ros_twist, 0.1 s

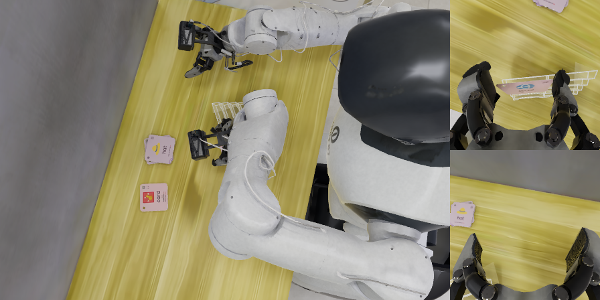R 506 -236 178, 78 15 -61, 17 -99 -3, 120. L 371 -5 162, 40 16 -90, 38 -92 1, 78. Camera 294 298 1467, 4 -22 -97, -98 -19 0

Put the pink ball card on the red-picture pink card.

right_twist: {linear: {x: 0.000, y: 0.000, z: 0.000}, angular: {x: 0.00, y: 0.00, z: 0.00}}
right_gripper: {position: 0.120}
left_twist: {linear: {x: 0.015, y: 0.010, z: 0.011}, angular: {x: -0.01, y: 0.02, z: 0.02}}
left_gripper: {position: 0.076}
